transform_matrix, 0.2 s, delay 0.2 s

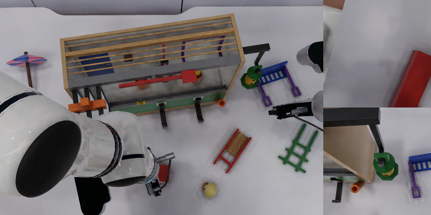R 372 -245 144, 25 24 -94, 24 -96 -18, 12. L 251 25 97, 6 -9 -99, 97 26 3, 54. Camera 156 4 868, 30 0 -96, -1 -100 0
right matrix: 0.939 0.236 0.250 0.372 0.178 -0.955 0.236 -0.245 0.294 -0.177 -0.939 0.144; gripper: 0.012
left matrix: -0.256 0.965 0.055 0.251 0.961 0.260 -0.091 0.025 -0.102 0.030 -0.994 0.097; gripper: 0.054

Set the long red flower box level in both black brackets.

right matrix: 0.939 0.237 0.250 0.372 0.178 -0.955 0.236 -0.245 0.295 -0.177 -0.939 0.144; gripper: 0.011
left matrix: -0.011 1.000 0.019 0.258 0.996 0.009 0.084 0.008 0.084 0.020 -0.996 0.083
